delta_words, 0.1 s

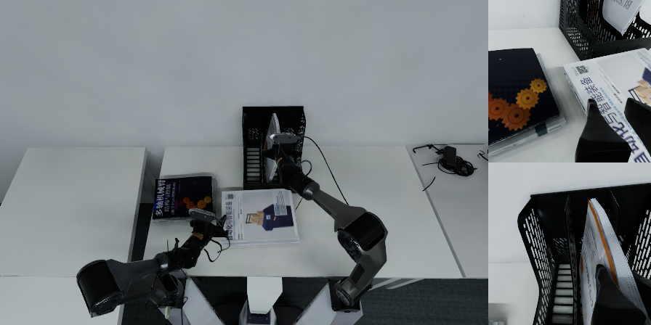R 107 780 596, -7 44 89, 99 11 3, 15. L -116 901 358, 36 49 79, 93 -13 -34, 35. Camera 1021, -2 83 55, 100 3 0

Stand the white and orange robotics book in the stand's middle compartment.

R right 11 down 3 cw 2 open 35 L right 3 down 21 near 4 tipnear 2 open 1
